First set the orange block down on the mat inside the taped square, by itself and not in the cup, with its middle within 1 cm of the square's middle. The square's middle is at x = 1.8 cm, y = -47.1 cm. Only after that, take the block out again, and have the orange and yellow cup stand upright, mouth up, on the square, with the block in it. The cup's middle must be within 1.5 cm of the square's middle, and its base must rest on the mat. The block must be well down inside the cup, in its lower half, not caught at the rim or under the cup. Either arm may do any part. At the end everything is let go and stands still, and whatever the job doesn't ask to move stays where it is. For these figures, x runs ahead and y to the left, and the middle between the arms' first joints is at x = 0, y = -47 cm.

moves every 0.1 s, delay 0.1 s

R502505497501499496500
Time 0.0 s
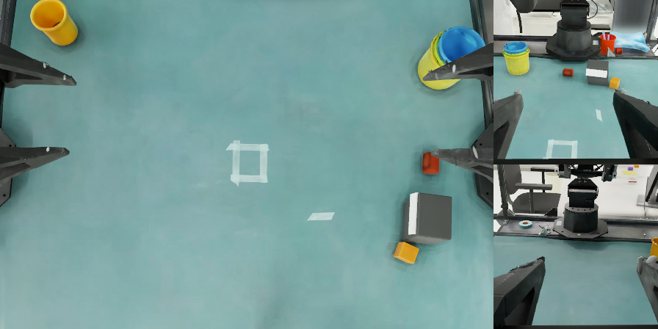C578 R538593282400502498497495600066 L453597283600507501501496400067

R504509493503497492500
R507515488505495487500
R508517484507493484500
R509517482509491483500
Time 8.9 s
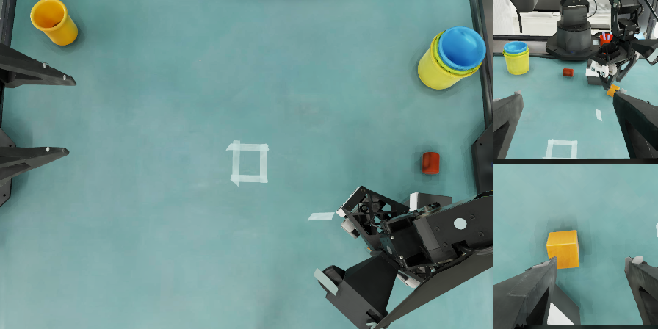C578 R544659255502600501426501568048 L453597283600507501501496400067

R509499493499494501500
R507500494500495501500
R505499495500497501500
R503499497
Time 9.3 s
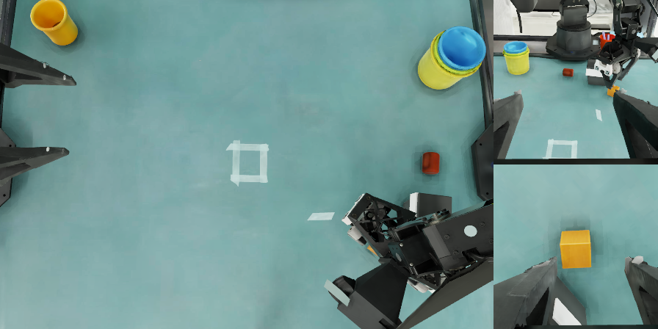C578 R546659253501600500423501564048 L453597283600507501501496400067

R502499499
R502498499
R502498499
R502499499
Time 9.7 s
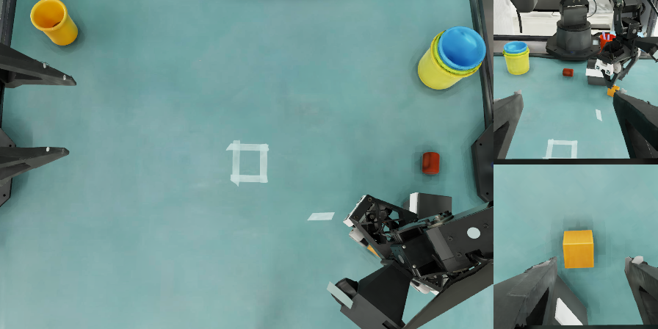C578 R546659253501600500423500563048 L453597283600507501501496400067

hold
hold
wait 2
R502508499
R504515497500499500500
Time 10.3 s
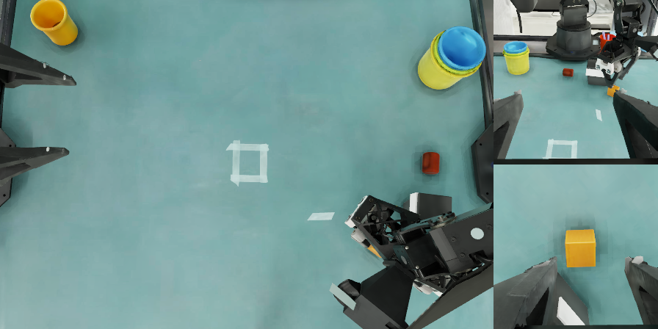C578 R547659253500600500422500563048 L453597283600507501501496400067

R505517497
R504518498
R503516499
R502514500
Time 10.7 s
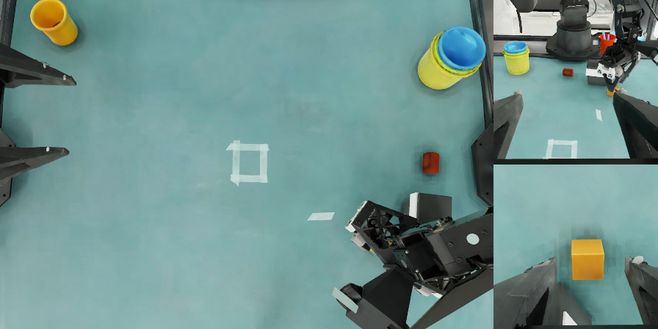C578 R547663252499600500421500562048 L453597283600507501501496400067

R502513501
R502510501
R503511501
R502511501
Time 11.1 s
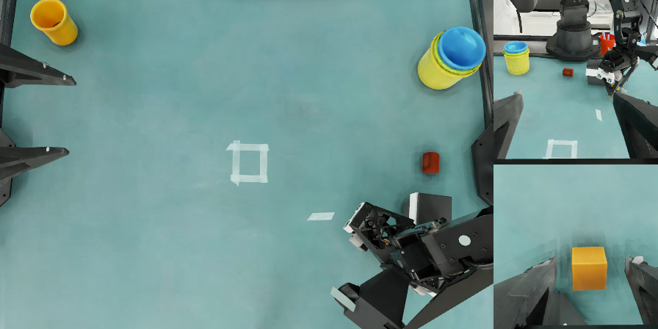C578 R548666252499600500421500562048 L453597283600507501501496400067

R502511501
R502508501
R502505500
R502504501
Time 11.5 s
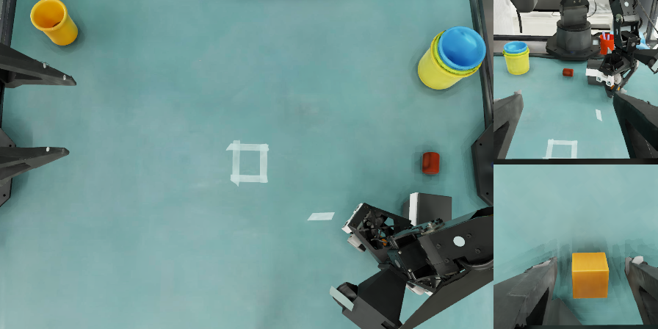C578 R548668252499600500421500562048 L453597283600507501501496400067

R503504501
R502503501
R502503501
R501503500
R501502501
hold
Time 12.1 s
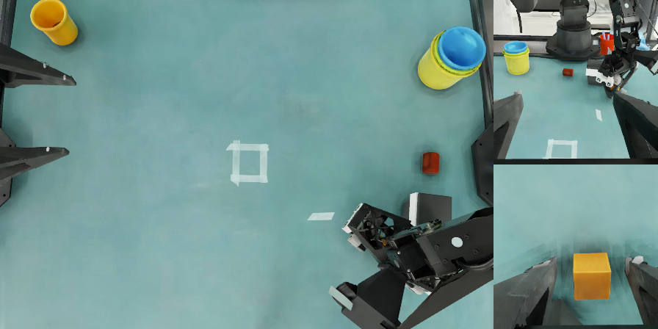C578 R548669252500600500421500562048 L453597283600507501501496400067

hold
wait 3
R500500500500500500460
R500500500500500500460
R500500500500500500466
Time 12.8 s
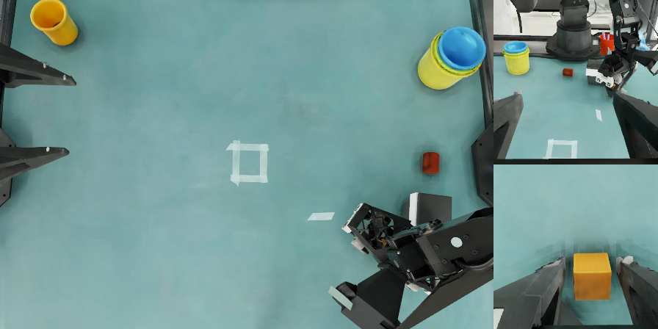C578 R548669252500600500422500562030 L453597283600507501501496400067

R500500500500500500477
R500500500500500500477
R500500500500500500477
R494488498
R489477497
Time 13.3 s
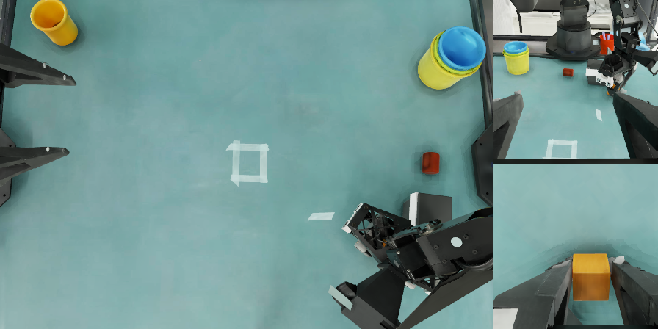C578 R548669252501600501422500562024 L453597283600507501501496400067

R473467501499508501490
R461463507499516502490
R456470517499521503490
R457478522499522503490
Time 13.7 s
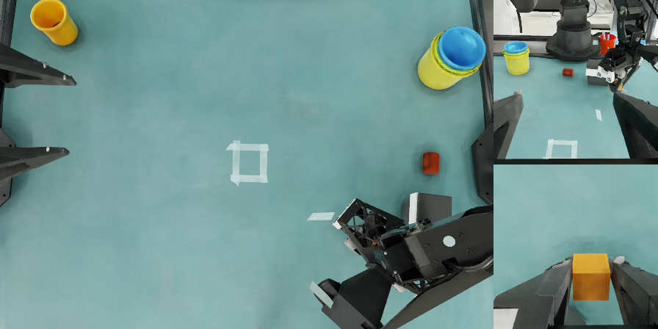C578 R541661252503600501428501570024 L453597283600507501501496400067

R468488519499516502490
R468493520500516502490
R466495523500517502490
R470495521500515502490
